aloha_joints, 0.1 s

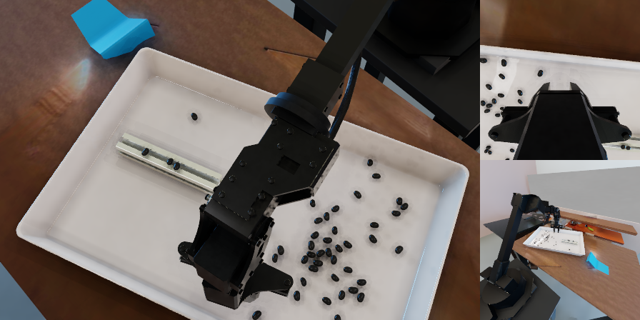R joints 14 41 -27 1 76 -16, 432 109 37, 0 1 -100, 49 -87 -1, 24. Camera 516 209 533, -31 -35 -89, -74 67 0
[0.251, 0.721, -0.472, 0.010, 1.324, -0.271, 0.43]

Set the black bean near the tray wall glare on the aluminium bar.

[0.308, 0.768, -0.538, 0.009, 1.340, -0.111, 0.44]
